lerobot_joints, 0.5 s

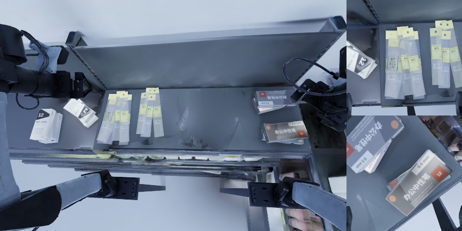R joints -8 74 74 -77 2 34, 245 -354 201, 22 -7 -97, -66 -74 -10, 98. L joints 12 76 97 -84 7 12, 272 350 304, 45 -2 -89, -2 -100 1, 98. Camera 11 -2 710, 38 11 -92, 4 -99 -10
{"right_j1.pos": -8.3, "right_j2.pos": 74.0, "right_j3.pos": 74.1, "right_j4.pos": -76.6, "right_j5.pos": 2.2, "right_j6.pos": 33.9, "right_grip.pos": 100, "left_j1.pos": 12.2, "left_j2.pos": 76.4, "left_j3.pos": 97.1, "left_j4.pos": -84.4, "left_j5.pos": 6.6, "left_j6.pos": 11.8, "left_grip.pos": 100}

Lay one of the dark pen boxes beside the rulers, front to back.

{"right_j1.pos": -9.5, "right_j2.pos": 78.8, "right_j3.pos": 59.7, "right_j4.pos": -69.4, "right_j5.pos": 0.2, "right_j6.pos": 71.0, "right_grip.pos": 100, "left_j1.pos": 12.2, "left_j2.pos": 76.4, "left_j3.pos": 97.1, "left_j4.pos": -84.4, "left_j5.pos": 6.6, "left_j6.pos": 11.8, "left_grip.pos": 100}
